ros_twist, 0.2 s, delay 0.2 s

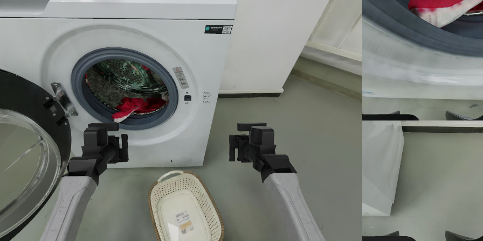R 337 -250 244, 76 0 -65, 1 -100 2, 74. L 341 249 247, 77 2 -63, 2 -100 0, 73. Camera -46 19 852, 69 -4 -73, -3 -100 2

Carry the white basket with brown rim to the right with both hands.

right_twist: {linear: {x: -0.074, y: 0.063, z: -0.013}, angular: {x: 0.02, y: 0.22, z: 0.19}}
right_gripper: {position: 0.074}
left_twist: {linear: {x: -0.112, y: -0.083, z: -0.014}, angular: {x: -0.18, y: 0.19, z: 0.11}}
left_gripper: {position: 0.073}
